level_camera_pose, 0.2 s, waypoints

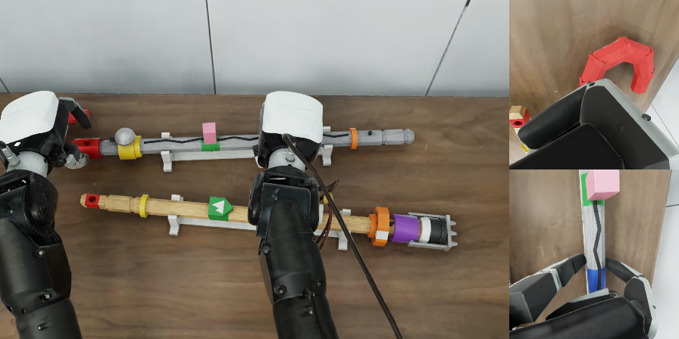R 14 816 464, -15 98 15, 0 -15 99, 22, tips -1 136 179, -6 175 176, -16 123 109, -30 128 112, -51 130 118. L -252 790 454, 41 90 15, -4 -15 99, 41, tips 49 131 169, 46 190 164, 39 129 100, 54 130 101, 76 130 103. Camera 844, 0 89 46, 100 0 0
R503704366485598515500485599022t500500500i500500500m500500500r500500500l500500500 L437698364541590515496485599041t500500500i500500500m500500500r500500500l500500500

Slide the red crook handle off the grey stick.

R503704366485598515500485599000t500499500i500499500 L437700364540590515497485599048t500501500i500499500
